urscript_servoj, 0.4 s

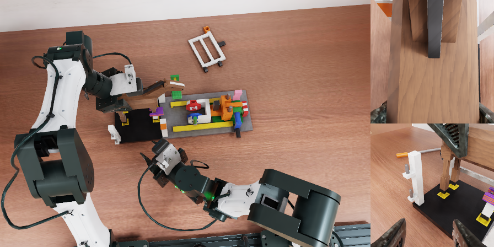R joints 61 109 34 60 17 5, 259 129 113, 69 67 -26, 70 -72 -1, 40. L joints 2 119 100 -71 30 91, 404 183 132, 1 -51 -86, -100 -3 1, 52. Camera 49 61 910, 33 -4 -94, -8 -100 1
servoj([1.0641, 1.9087, 0.5987, 1.0485, 0.2938, 0.0888]) # right
rq_move(151) # right
servoj([0.0402, 2.0843, 1.7454, -1.2370, 0.5269, 1.5842]) # left
rq_move(118) # left

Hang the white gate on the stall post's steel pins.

rq_move(148) # right
servoj([0.0423, 2.0855, 1.7148, -1.2046, 0.5254, 1.5969]) # left
rq_move(155) # left
